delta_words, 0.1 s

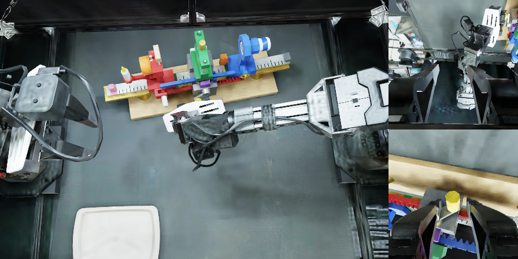R 9 803 297, 12 83 54, -95 25 -18, 33. L -168 491 125, 66 75 -8, 2 9 100, 39. Camera 885, 0 96 27, 100 0 0

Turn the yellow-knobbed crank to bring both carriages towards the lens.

R right 1 up 1 near 2 tipaway 0 open 1 L right 11 down 13 near 2 tipleft 2 open 1
